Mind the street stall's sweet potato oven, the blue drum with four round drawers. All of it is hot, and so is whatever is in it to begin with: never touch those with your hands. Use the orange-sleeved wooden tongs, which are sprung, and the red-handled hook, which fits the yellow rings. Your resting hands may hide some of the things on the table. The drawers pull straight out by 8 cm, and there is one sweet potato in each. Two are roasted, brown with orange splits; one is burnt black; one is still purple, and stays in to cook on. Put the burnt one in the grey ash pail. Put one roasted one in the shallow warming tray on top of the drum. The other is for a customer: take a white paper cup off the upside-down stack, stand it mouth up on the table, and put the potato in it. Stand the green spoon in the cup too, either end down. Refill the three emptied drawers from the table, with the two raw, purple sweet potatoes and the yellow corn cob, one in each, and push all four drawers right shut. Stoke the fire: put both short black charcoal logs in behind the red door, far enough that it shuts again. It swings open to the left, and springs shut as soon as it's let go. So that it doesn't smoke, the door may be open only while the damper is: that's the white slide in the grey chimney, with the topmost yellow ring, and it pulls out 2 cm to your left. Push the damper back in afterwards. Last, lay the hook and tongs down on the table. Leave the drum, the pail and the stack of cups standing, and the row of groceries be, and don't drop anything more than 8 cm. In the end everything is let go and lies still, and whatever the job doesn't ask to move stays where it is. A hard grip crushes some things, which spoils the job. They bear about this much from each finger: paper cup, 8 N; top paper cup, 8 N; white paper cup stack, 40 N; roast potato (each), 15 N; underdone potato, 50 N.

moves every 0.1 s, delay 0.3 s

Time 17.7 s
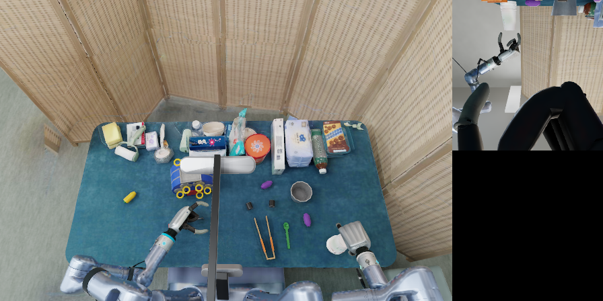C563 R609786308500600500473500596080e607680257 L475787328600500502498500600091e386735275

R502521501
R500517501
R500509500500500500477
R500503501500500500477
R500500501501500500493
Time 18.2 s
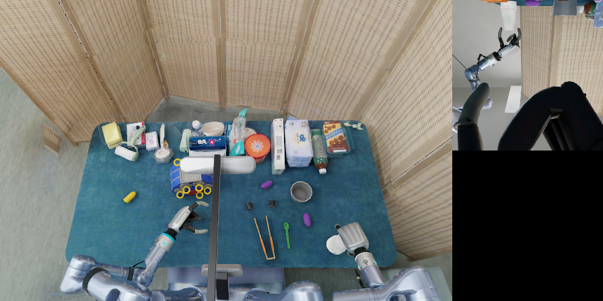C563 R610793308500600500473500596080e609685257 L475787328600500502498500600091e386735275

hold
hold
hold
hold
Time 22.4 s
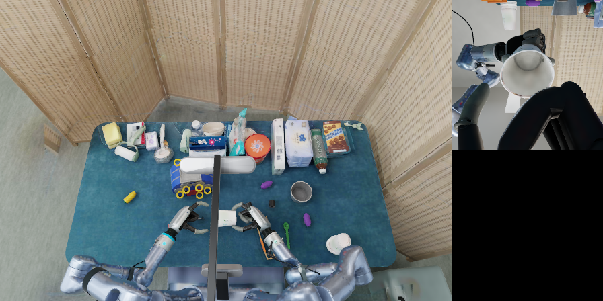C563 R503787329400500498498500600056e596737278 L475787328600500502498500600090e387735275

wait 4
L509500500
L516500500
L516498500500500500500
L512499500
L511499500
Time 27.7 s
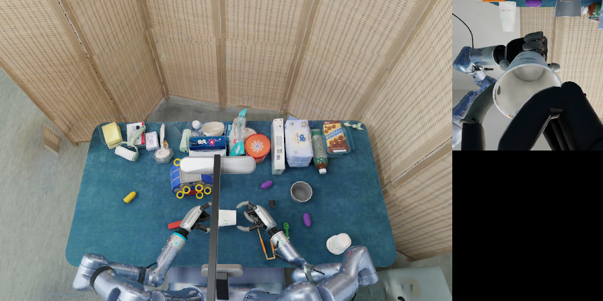C563 R510787329400500499499500600069e599734277 L486787328600501502498500600065e392741277

R502501500
hold
hold
R506502499504498497500 L499499501502501505500
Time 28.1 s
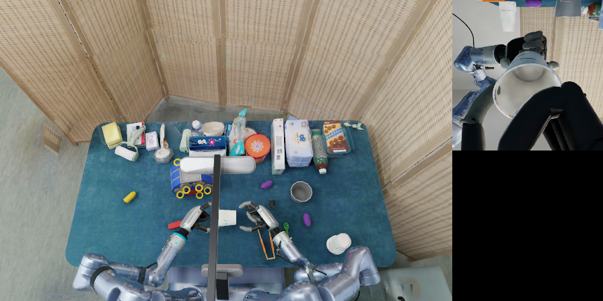C563 R511787329400500499499500600070e599733276 L486787328600501502498500600065e392741277

R511503498508497493500 L499498501504502510500
R518505496514495488500 L500494504507504516500
R521505495517493486500 L500492506508506521500
R521506494519492484500 L502491508509507521500
R518506494520492484500 L505493509509507521500
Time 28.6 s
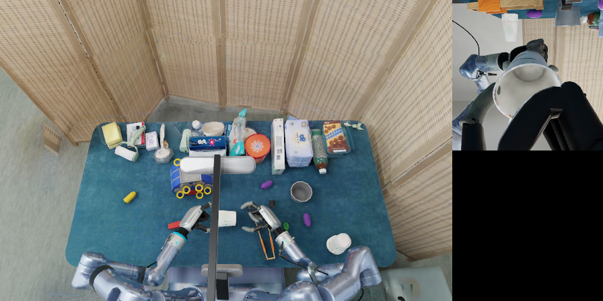C563 R515788328401509495494489599070e600732276 L486788328598518499502495600065e392738280

R516506493519492485496 L507497512509507522500
R514507493519492485500 L510496514509508521500
R512507493519492484500 L512498516509508521500
R510507493519492484500 L513500518509508521500
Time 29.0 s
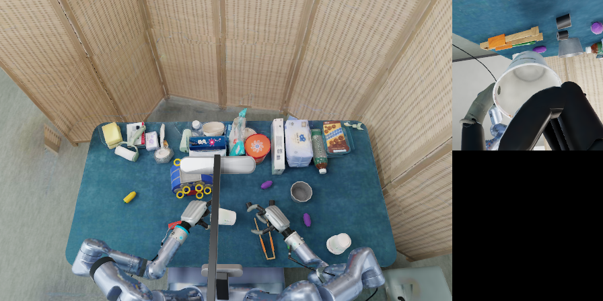C563 R523791326406533490478465591070e601730275 L486788332586550493516486598065e395732290

R509506492519492485500 L516502521508509521500
R508507492519492485500 L518504524508509522500
R506507492518492485500 L520505528508510522500
R505508492518492485500 L522506530508510522500
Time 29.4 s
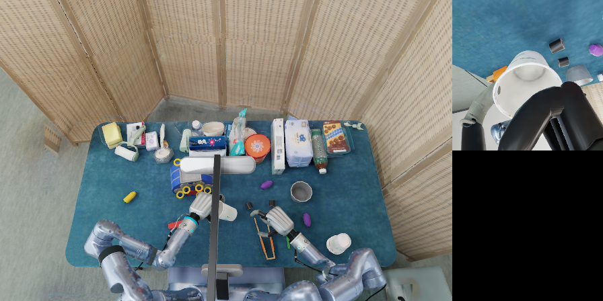C563 R527793323416554492460451577070e602730274 L489790338567574491530483594065e404726301

R505508492519492485500 L523507534508510523500
R504508492519492485500 L525507536508510522500
R502507492518491485500 L528506540507509522500
R502508492518492485500 L528506542506509523500
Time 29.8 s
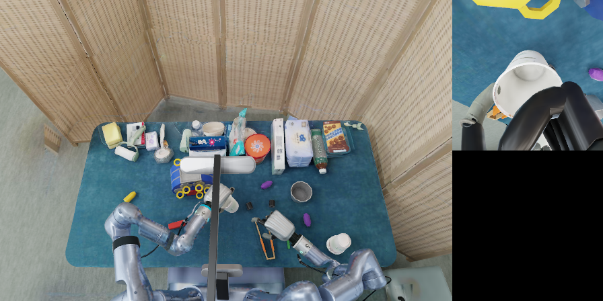C563 R530797320434575503438443553070e602730274 L496794350533594493550489586065e424716313

R504508492518492484500 L523508532505507516500
R503509491518492485500 L516512522504504509500
R503508492518492485500 L505516509501501505500
R504509492518492485500 L503514502
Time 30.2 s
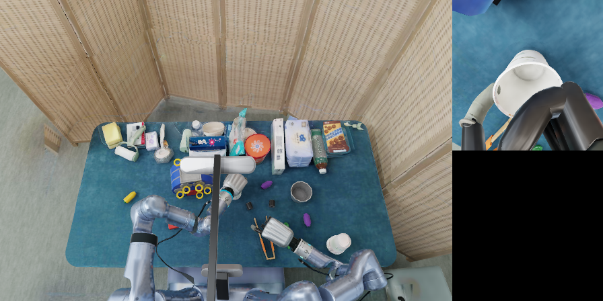C563 R531799318448584517422446532070e602730274 L505797364505600498561498579065e441710316

R505508492518492485500 L501508500500500500521
R505509493518492484500 L501503499500500500521
R506509493518492484500 L500500500500500500511
R507508493518492485500
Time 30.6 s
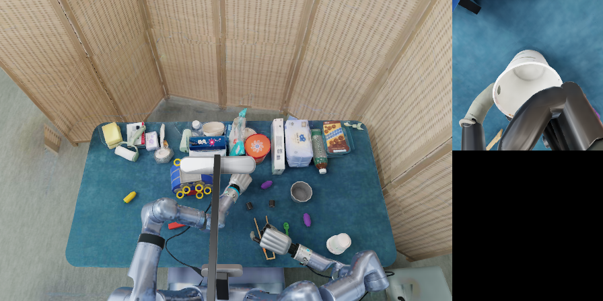C563 R533803314466586539408461506070e603729272 L508802368499600500563500578069e448713315

R509507494518493485500
R509507495518493485500
R508506496514494488500
R507505497510495491500
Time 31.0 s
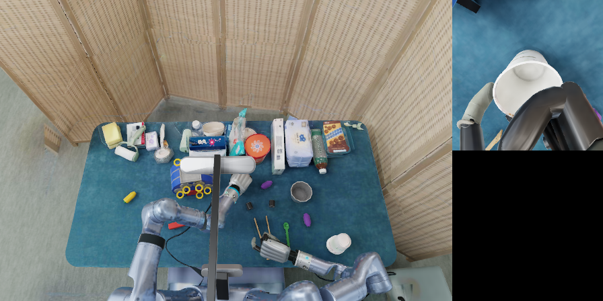C563 R535806311479578559402484487070e604727271 L507802368499600500563501578077e448713315

R504502499506498495500
R502501501
hold
hold
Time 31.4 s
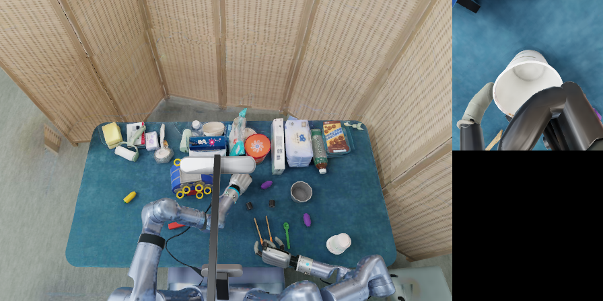C563 R538808310485571569402499479070e605727269 L507802368499600500563500578077e448713315

hold
R500512501 L500489500
R500524501 L500477500
R498524499 L491466500
R498519498 L481463499502500498500
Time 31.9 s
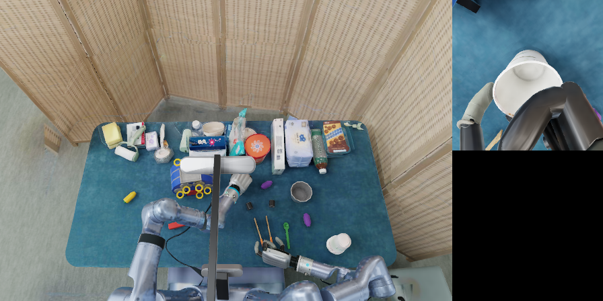C563 R538809310486570570402500480070e604729269 L507802367499600499563501578077e447711315

R498510498499499501468 L467462497503500498500
R498504498499499501468 L458463495503499498500
R498500499500500500489 L452463494503499498500
R498500499 L450464493
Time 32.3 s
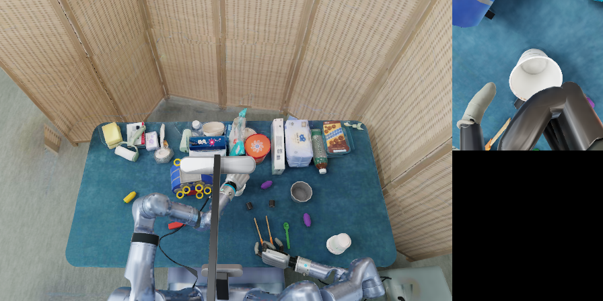C563 R539817310486571569402500480052e601735268 L501788367501600502564498577077e439700315

L447467493502499499500
L446469493503500499500
L443476492
L440480492501499500500
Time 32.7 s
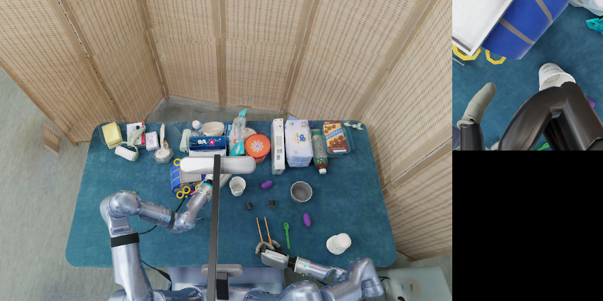C563 R538817310485571569402500479037e601736268 L482773364503600506563493577077e420688310

R500490500 L438487492
R500480500 L437492492
R498475506494502500500 L436501492500498501505
R495474512489504499500 L436508494500498501505
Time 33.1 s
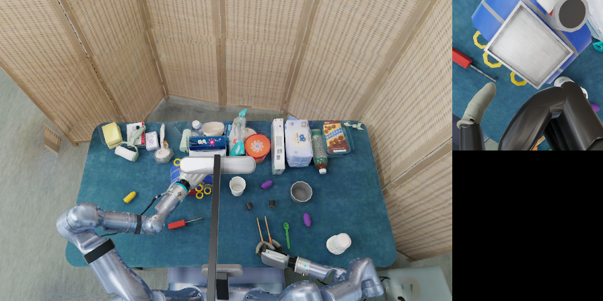C563 R538816310485571569402500480037e602733269 L460764361504600509564491577077e401679296

R491470520483506498500 L437518495
R489469523479507498500 L437522497499499503500
R491473523483506498500 L451522499498499503500
R494481518488504498500 L463519501
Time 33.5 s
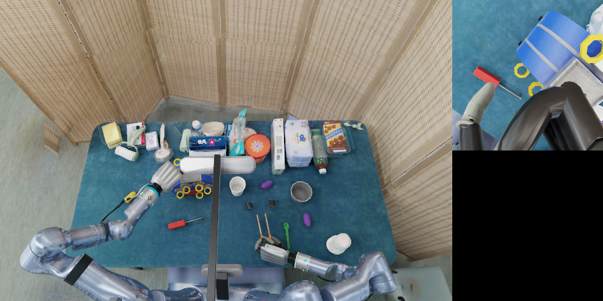C563 R536806313489582557401497485037e605720274 L436767358505600509563490577079e388679280

R495485515489504498500 L472517501
R494484516490504498500 L472518500
R491478523485505498500 L463526501499500501500
R489473530480506498500 L455535501498501502500
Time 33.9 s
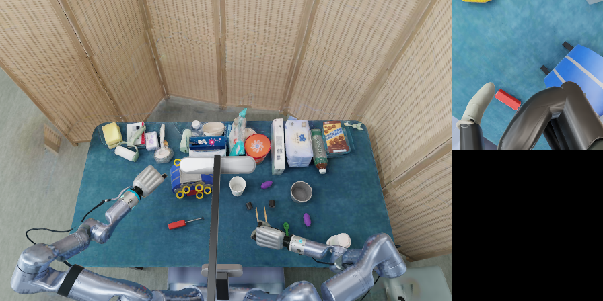C563 R533797320495593538400497495037e603702283 L421775357503600507564493577079e382686273

R490475529485505498500 L448542502498501503500
R494483523490503497500 L452543503498501502500
R498493511494501498500 L456543504498502502500
R500497505 L457544505498502502500
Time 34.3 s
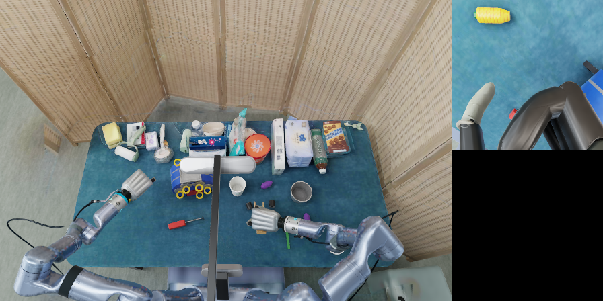C563 R528787330498599514400498504037e595689291 L405788357502600504564496576079e380694274

L466536505
L475528503499502502500
L489513502
L496504502
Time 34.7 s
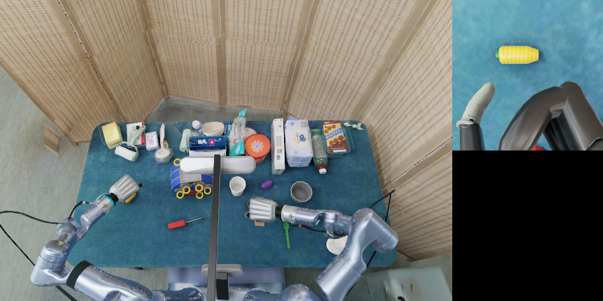C563 R528786333500600508400499506037e591685294 L388804358500600501566499575079e381708280

L501499502
hold
hold
hold
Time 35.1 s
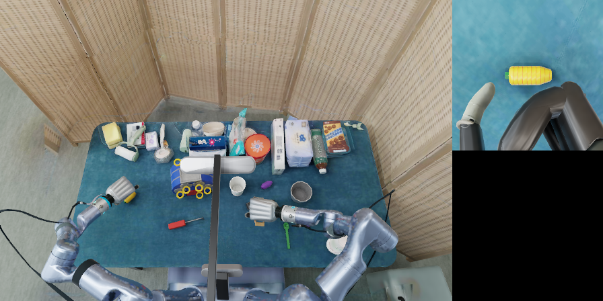C563 R528786333500600508400500505037e591685294 L385807359499600500567500574079e383715282

L501512500
L501523500
L501526499
L499521499
L498511500500500500460
L499505499500500500460
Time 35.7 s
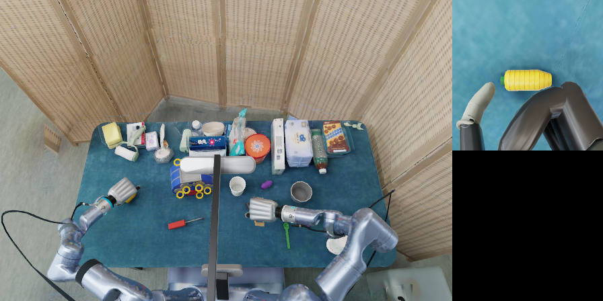C563 R528786333500600508400500505037e591684294 L386814359500600500567500574079e384721283

L499500500501500500460
L499500500500500500460
L499500500500499500460
L499500500500499500460
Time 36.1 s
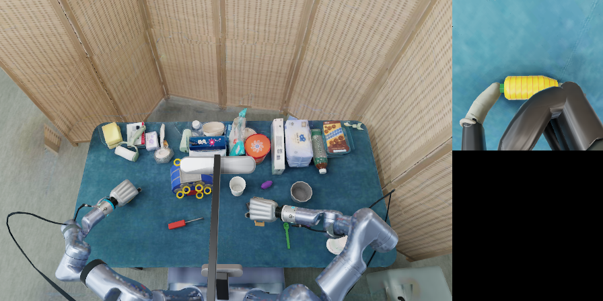C563 R528786333500600508400500505037e591684294 L386817359500600500567500574063e386725283

L500490500
L498479499
L498472501
L499473501
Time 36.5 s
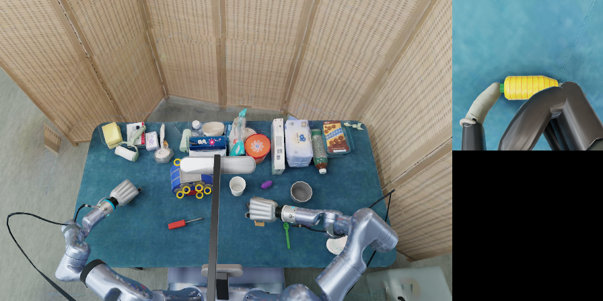C563 R528786333500600508400500505037e591684294 L386816358500600500567500574063e385723283

L500484501
L500493501
hold
hold
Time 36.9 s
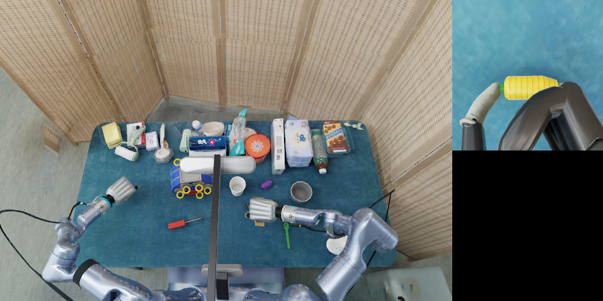C563 R528786333500600508400500505037e591684294 L385807359500600500566500575063e383715282

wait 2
L512500494
L523500488500500499490
L541501476498500496490
L549501470497500497490
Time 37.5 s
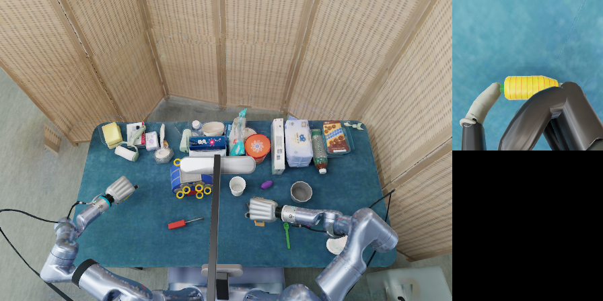C563 R528786333500600508400500505037e591684294 L386806358500600500567500575063e382713281

L557501467496500496490
L558500469496499495490
L560499470496499495490
L561499471497500495490
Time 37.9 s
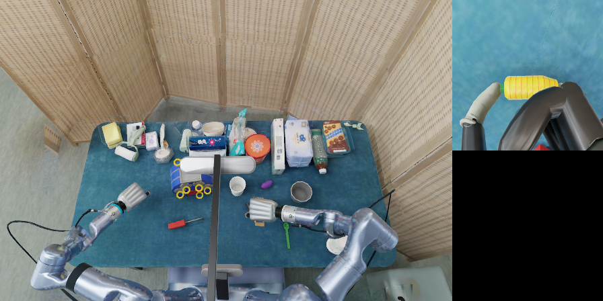C563 R528786333500600508400500505037e591684294 L404807348501600499567500574063e379708275

L552499477497500495490
L541499484497499495490
L533498488498499496490
L533499487498500496490
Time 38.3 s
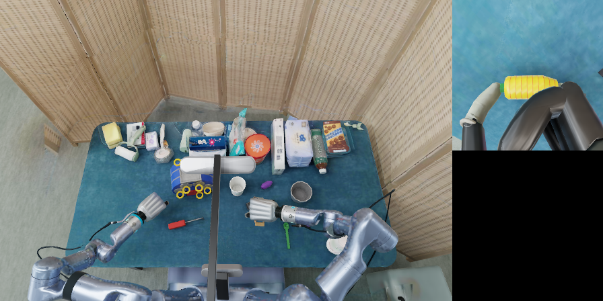C563 R528786333500600508400500505037e591684294 L425807338504600496567501574063e377710268

L543500486498500496490
L554499485497500496490
L562499485496500495490
L560500488497500496490
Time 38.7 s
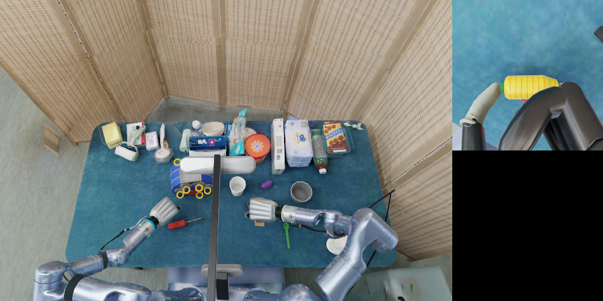C563 R528786333500600508400500505037e591684294 L438807334506600494567500574063e378716270

L560501492497500496490
L561501494497501496490
L562501500498501496490
L562503503497501495490
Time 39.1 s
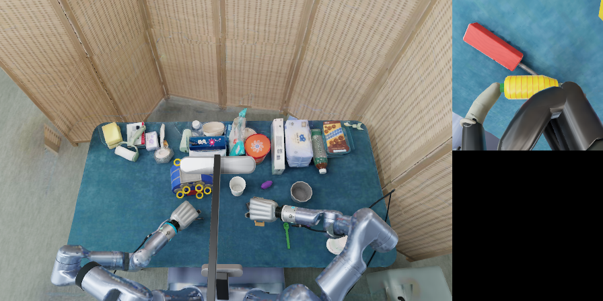C563 R528786333500600508400500505037e591684294 L458807330510599490566501575063e385723282

L562504510497501495490
L561505515498501496490
L549508515499501497490
L537512513499500498490
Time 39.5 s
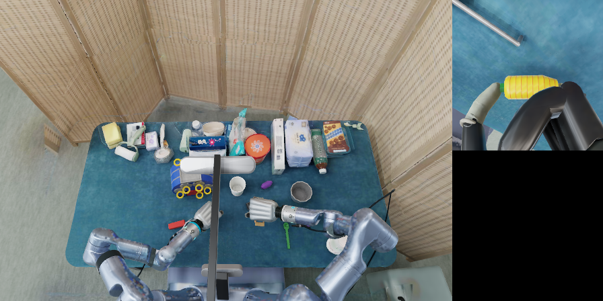C563 R528786333500600508400500505037e591684294 L485809331516597484568501574063e403733297

L518517507
L507517502
L500512499499500500528
L499506499499500500528
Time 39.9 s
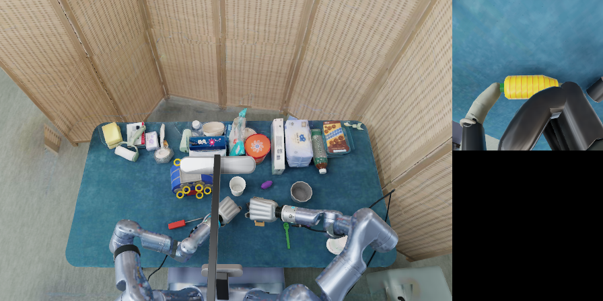C563 R528786333500600508400500505037e591684294 L499812336519597483568499573063e415737303

L500501499500500500522
L499501499500500500506
hold
hold
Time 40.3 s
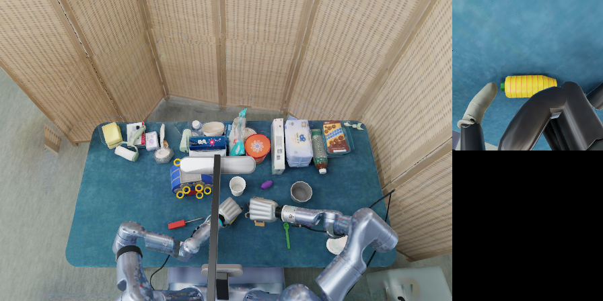C563 R528786333500600508400500505038e591684294 L500816336519597483568500573077e417740302

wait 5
L500488500
L500477500
L498471503503502500500
L494473502505504501500
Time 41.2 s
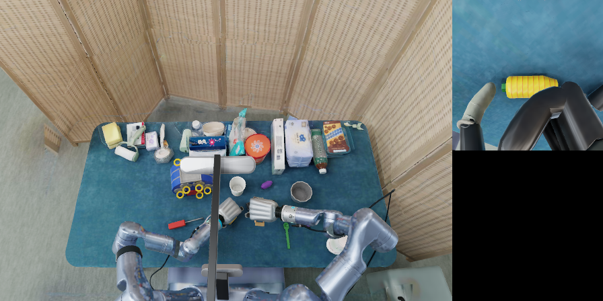C563 R528786333500600508400500505038e591684294 L500815335519597482568501573077e416738302

L485485500511510504493
L478494499517515506493
L472503495517516508490
L471503495517516508493
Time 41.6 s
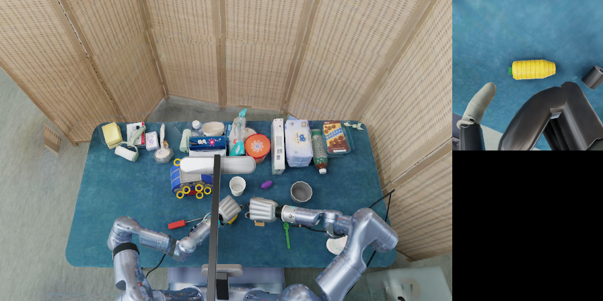C563 R528786333500600508400500505038e591684294 L498805336516598490574495568077e412733303

L471503496517516507492
L470505496516516507495
L468506497514517508493
L467506498512519508500
